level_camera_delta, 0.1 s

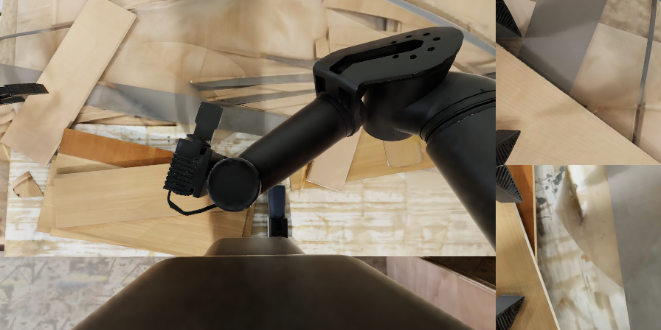R -118 540 25, -10 99 4, 96 10 -28, 103. L -658 560 257, 17 86 49, 96 -26 12, 103. Camera 561, 2 100 5, 100 -2 0

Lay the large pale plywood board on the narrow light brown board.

R501503500500500500499 L498489527505500502499
